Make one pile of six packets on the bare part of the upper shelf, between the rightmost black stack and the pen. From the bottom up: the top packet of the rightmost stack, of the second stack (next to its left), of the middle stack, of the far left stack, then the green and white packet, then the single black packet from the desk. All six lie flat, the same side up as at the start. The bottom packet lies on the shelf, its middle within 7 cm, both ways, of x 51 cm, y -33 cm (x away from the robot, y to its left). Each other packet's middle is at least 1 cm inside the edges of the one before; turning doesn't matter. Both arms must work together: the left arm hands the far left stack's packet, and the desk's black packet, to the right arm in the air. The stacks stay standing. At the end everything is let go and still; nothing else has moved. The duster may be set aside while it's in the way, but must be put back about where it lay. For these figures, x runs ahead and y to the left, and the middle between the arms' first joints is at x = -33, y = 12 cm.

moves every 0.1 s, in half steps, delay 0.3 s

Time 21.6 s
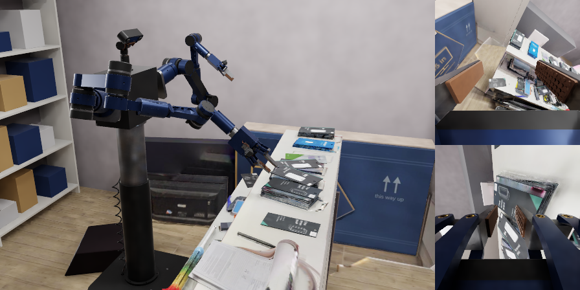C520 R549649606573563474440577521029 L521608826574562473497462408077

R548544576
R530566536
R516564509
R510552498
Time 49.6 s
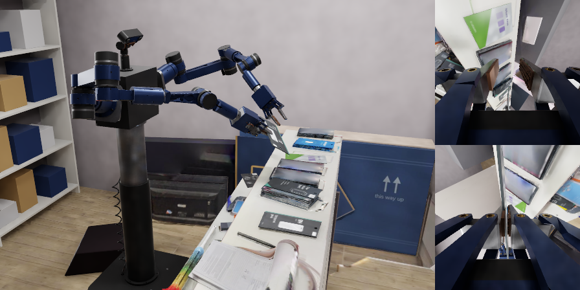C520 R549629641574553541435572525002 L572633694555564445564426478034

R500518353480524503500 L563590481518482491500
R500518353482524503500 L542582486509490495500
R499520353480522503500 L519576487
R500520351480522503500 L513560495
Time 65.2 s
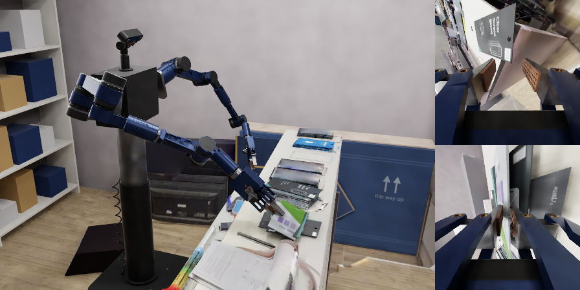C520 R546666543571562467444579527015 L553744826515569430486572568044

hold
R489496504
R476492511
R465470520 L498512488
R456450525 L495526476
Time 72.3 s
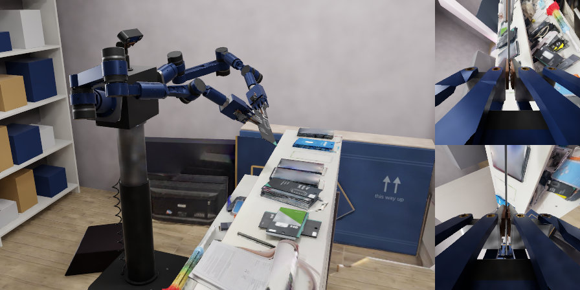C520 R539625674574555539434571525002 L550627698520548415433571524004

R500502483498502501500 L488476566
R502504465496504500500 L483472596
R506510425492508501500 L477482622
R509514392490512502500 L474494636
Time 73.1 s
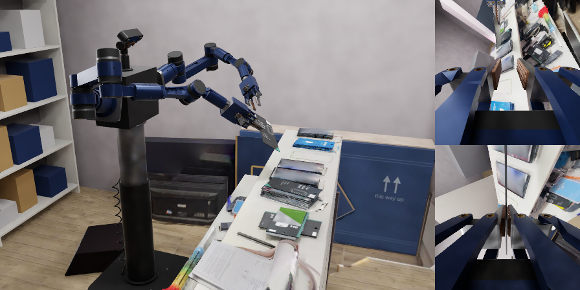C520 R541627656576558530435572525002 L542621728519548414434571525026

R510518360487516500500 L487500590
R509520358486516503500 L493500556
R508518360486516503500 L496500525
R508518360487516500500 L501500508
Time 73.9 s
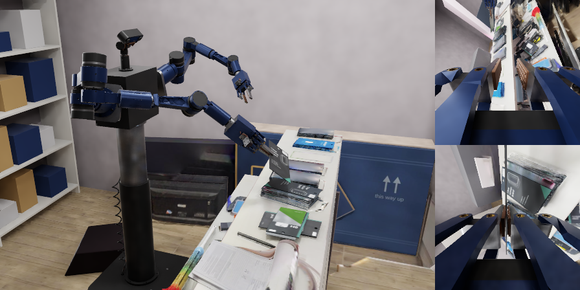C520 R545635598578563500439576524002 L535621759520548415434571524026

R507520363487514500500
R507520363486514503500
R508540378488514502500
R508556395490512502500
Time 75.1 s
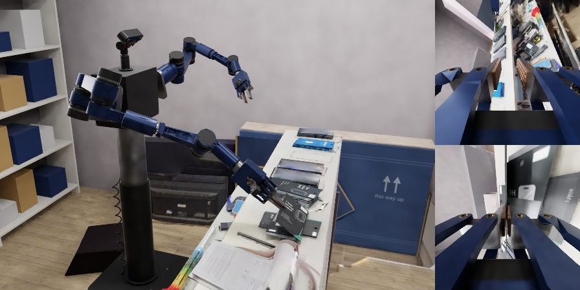C520 R547659544574561472443579522002 L535621759520548415434571524026

R494514502500500500517
R500500500500500500516
R502498499500500500512
hold
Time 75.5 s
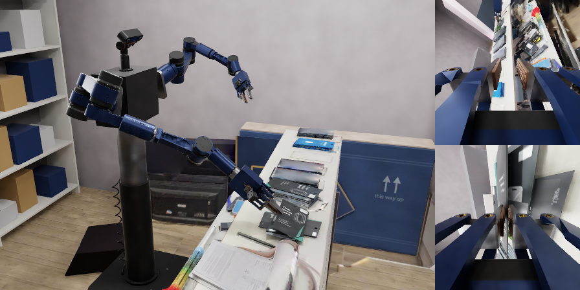C520 R545664544574561472443579522006 L535621759520548415434571524026

hold
hold
hold
R487496505
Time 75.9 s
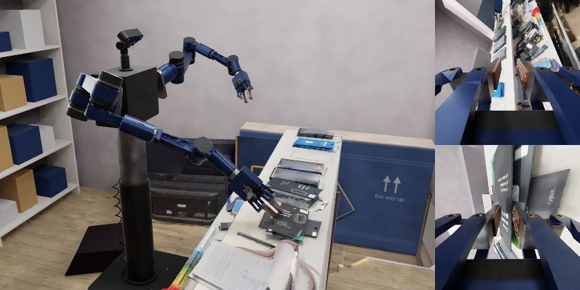C520 R545665544574561473443579522019 L535621759520548415434571524026

R472490510
R452468520501500504500
R437450532503500509500
R410450534506500515533
R387460534507500519533
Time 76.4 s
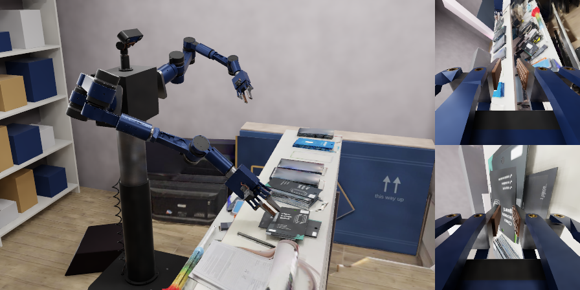C520 R541664547573562473442578522019 L535621759520548415434571524026

R372482524509502518523
R367500515508502516506
R363510511506502517500
R364512512507500519500
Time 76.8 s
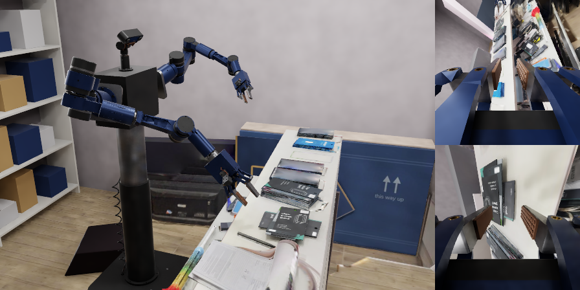C520 R520657554565572476433569525049 L535621759520548415434571524026

R366522514507500519500
R369532510507502519500
R381556508506502517500
R392580508506500517500
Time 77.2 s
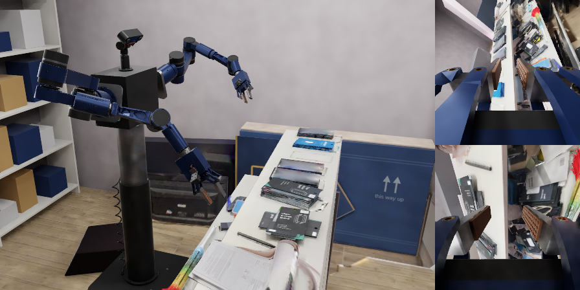C520 R492659558555581481424558528051 L535621759520548415434571524026

R412606505506500515500
R430620502505500513500
R445634501502498512500
R460638500502498510500
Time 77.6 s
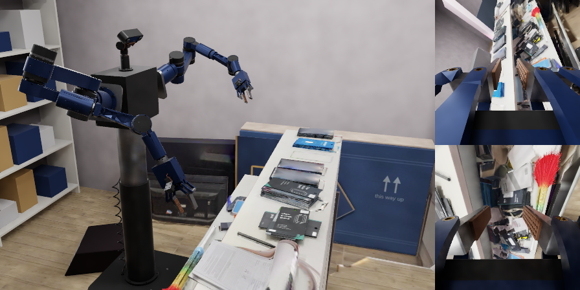C520 R468673560544588484417547531051 L535621759520548415434571524026

R461642504503496509500
R463640505503496509500
R463632505502498510500
R468624506503498509500
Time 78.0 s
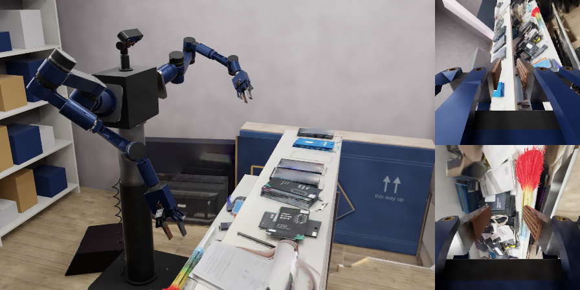C520 R459700560539591486414541531051 L535621759520548415434571524026

R478588504502498506500
R486554503
R493524503
R496508501
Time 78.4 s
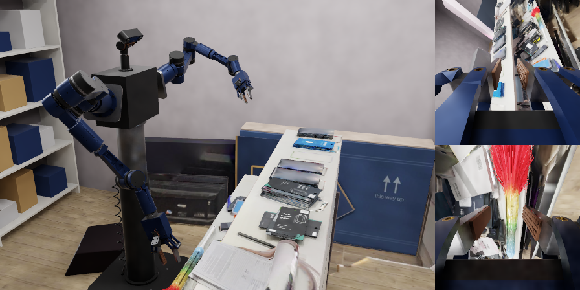C520 R453725560533594488412535530051 L535621759520548415434571524026

hold
hold
R507520497
R516540496
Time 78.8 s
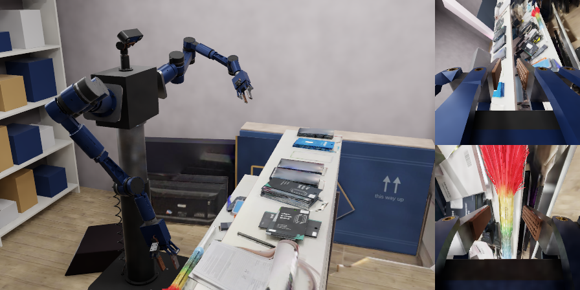C520 R451730561533594489411535530051 L535621759520548415434571524026

R522564496
R526578495503500501500
R521564499
R515546499
R506522500500500500469
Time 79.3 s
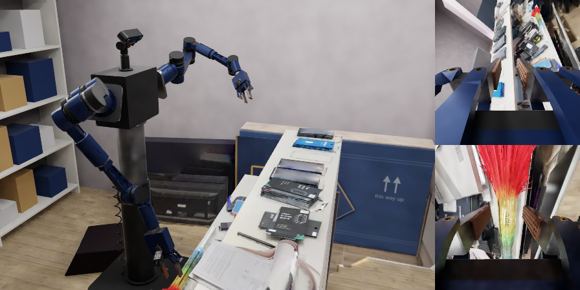C520 R455740559533594488411535530051 L535621759520548415434571524026

R501506502500500500469
R500500500500500500478
R500500500500500500489
R500500500500500500489
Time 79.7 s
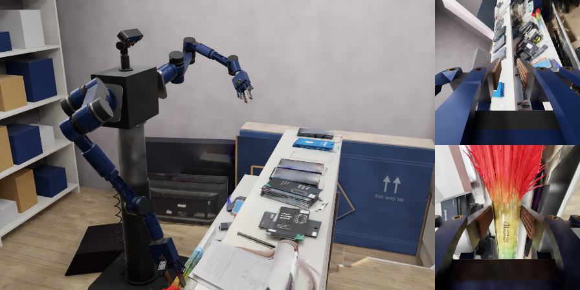C520 R458748558533594489411535530038 L535621759520548415434571524026

R500500500500500500489
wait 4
R498484501
R496468501
R494430500
R490396502
R499376509
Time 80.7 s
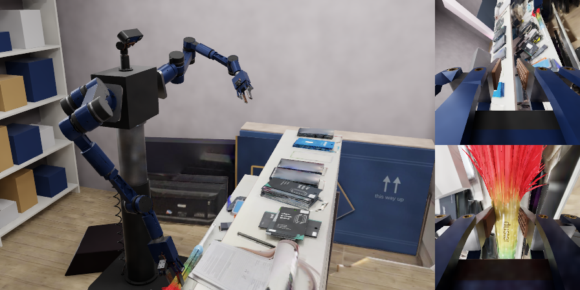C520 R457746560533594490411534530032 L535621759520548415434571524026

R509368518
R525368531
R537372542
R543374548
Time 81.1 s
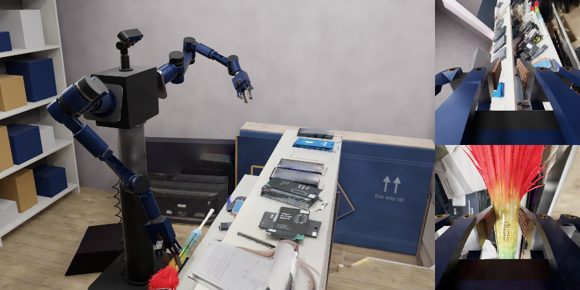C520 R456725562532594490411534530032 L535621759520548415434571524026

R546376549
R547376551
R547376553
R551378551
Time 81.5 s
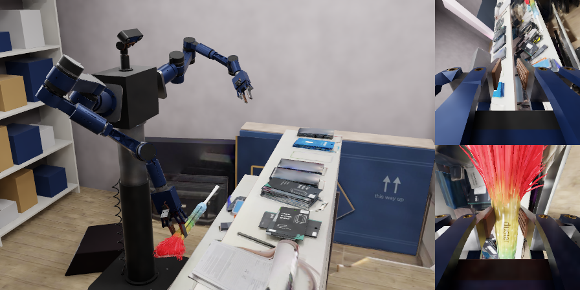C520 R462699571532594490411533531032 L535621759520548415434571524026

R554378553
R575392551
R595404548499500498490
R613434541
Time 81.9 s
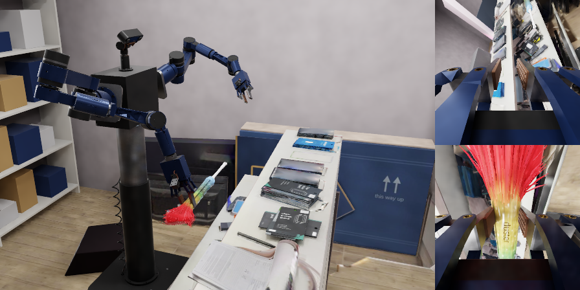C520 R469677580532594489411533531032 L535621759520548415434571524026

R630458533
R633484525
R636498520
R630516518
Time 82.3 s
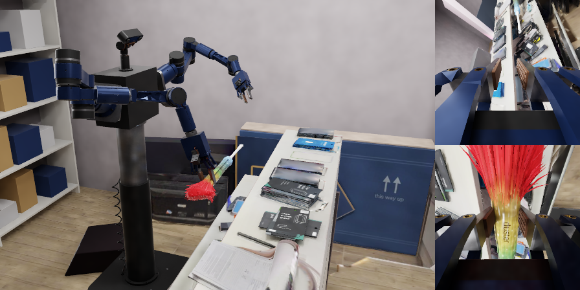C520 R491657589532594489411534531032 L535621759520548415434571524026

R627528514
R582550508
R537572503
R513560500
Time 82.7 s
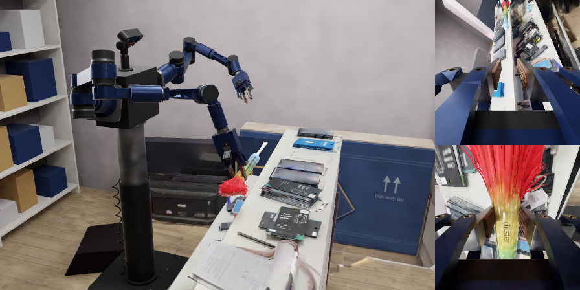C520 R519657591533594488411535531032 L535621759520548415434571524026

R506538498
R502518499500502500520
R500506500500502500520
R500500500500500500516
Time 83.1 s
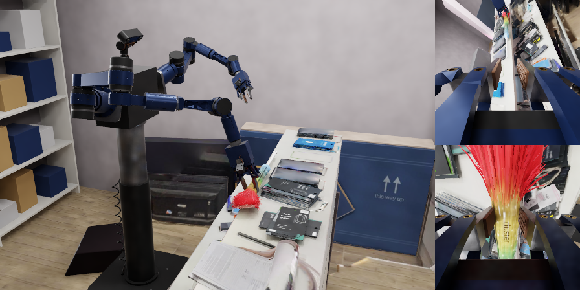C520 R527669591532594489411534531032 L535621759520548415434571524026

hold
hold
hold
hold
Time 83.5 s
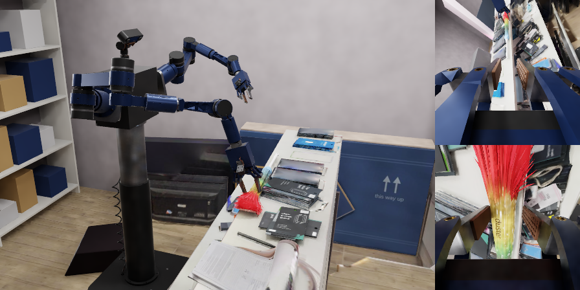C520 R528670592532594489411534532050 L535621759520548415434571524026

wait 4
R496484501
R491470503
R475438507
R463412510
R435408503
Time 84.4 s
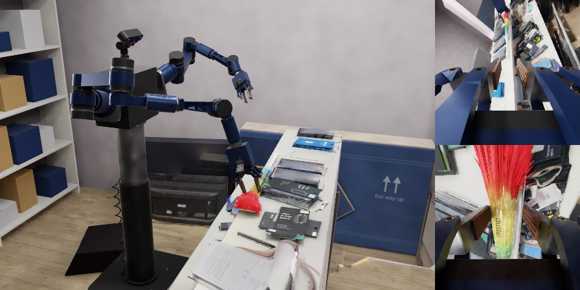C520 R527669592532594489411534531050 L535621759520548415434571524026

R408416498
R394426490
R390436490
R396444490
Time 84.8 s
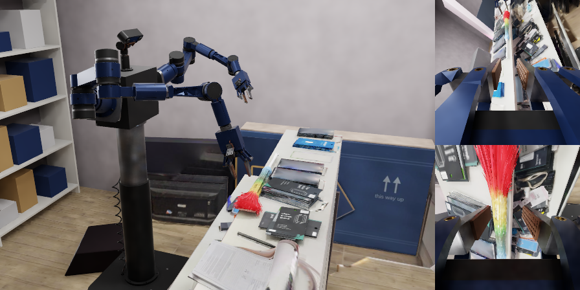C520 R515652594532594489411534531050 L535621759520548415434571524026

R402448490
R433462493
R462476495
R482488498
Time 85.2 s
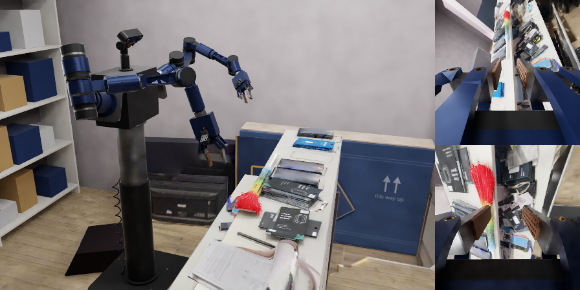C520 R493640593532594489411534531050 L535621759520548415434571524026

R495496498
hold
hold
R513506501
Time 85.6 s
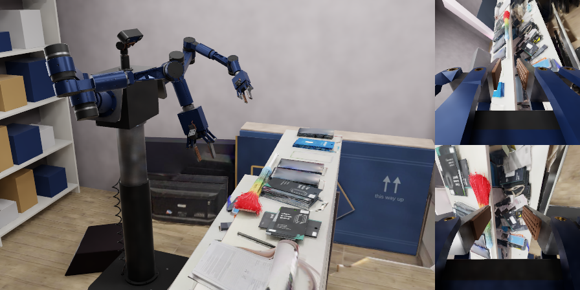C520 R485635592532594489411534531050 L535621759520548415434571524026

R526514501
R557532504
R583548505
R597558509
R606564510
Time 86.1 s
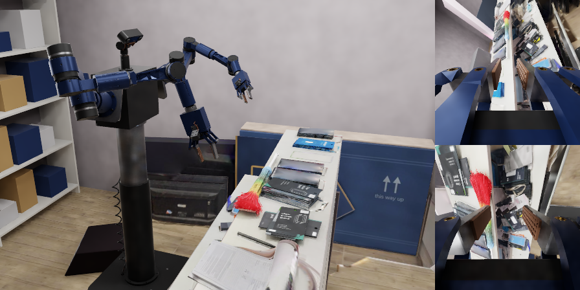C520 R490637592533594489412534532050 L535621759520548415434571524026

R604568510
R599570508
R572570503
R545568500
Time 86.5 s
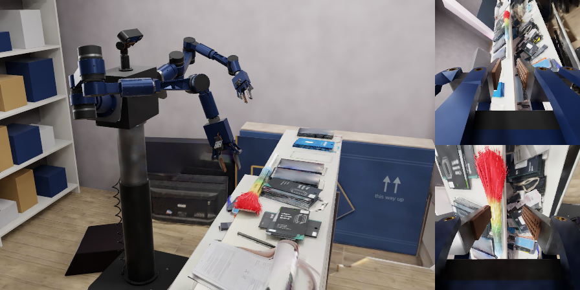C520 R511648592533594489412535532050 L535621759520548415434571524026

R527560498
R518554497
R512544498
R509536497
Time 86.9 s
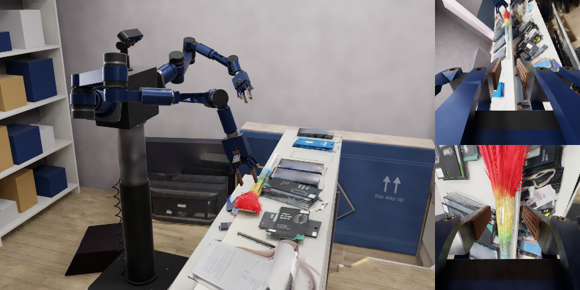C520 R525662592533594489412534532050 L535621759520548415434571524026

R506518498500500500470
R500506500500500500470
R498502501500500500478
R500500500500500500486
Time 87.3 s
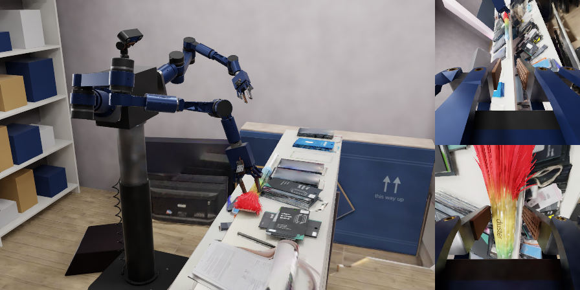C520 R528669592532594489412534532050 L535621759520548415434571524026

R500500500501500502486
R500502500501500502486
hold
hold
